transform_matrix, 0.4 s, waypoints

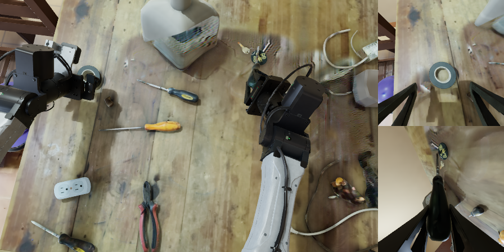R 659 -324 145, 79 27 -55, -60 23 -76, 35. L 634 153 71, 58 -7 -81, -12 -99 0, 97. Camera 385 -163 744, 21 -1 -98, 11 -99 4
right matrix: 0.083 -0.604 0.793 0.659 -0.936 0.226 0.270 -0.324 -0.342 -0.764 -0.546 0.145; gripper: 0.035
left matrix: 0.803 -0.121 0.584 0.634 -0.096 -0.993 -0.073 0.153 0.589 0.003 -0.808 0.071; gripper: 0.097

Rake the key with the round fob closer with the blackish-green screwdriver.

right matrix: 0.048 -0.658 0.752 0.624 -0.928 0.248 0.277 -0.318 -0.369 -0.711 -0.598 0.140; gripper: 0.000
left matrix: 0.804 -0.121 0.582 0.634 -0.097 -0.993 -0.073 0.153 0.587 0.003 -0.810 0.071
